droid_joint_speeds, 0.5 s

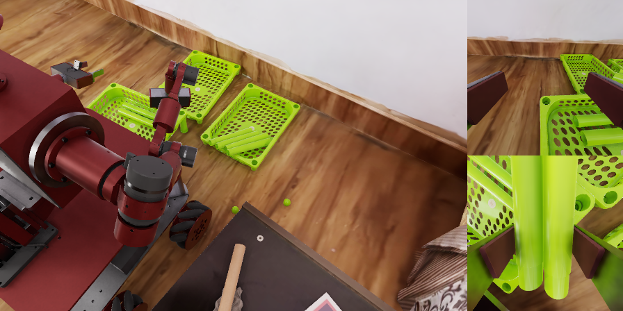R joints 144 -114 -94 -42 3 92 -20, 502 37 188, 3 26 -96, 68 -71 -18, 56. L joints -65 -92 104 -131 25 37 -17, 475 429 271, 94 1 -33, 2 -100 1, 92. Camera -158 -702 1229, 48 30 -82, 53 -85 0

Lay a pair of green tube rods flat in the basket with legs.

[-0.05, -0.19, -0.36, 0.15, 0.16, -0.16, -0.96, 0.84, 0.00, 0.00, 0.00, 0.00, 0.00, 0.00, 0.00, 0.00]
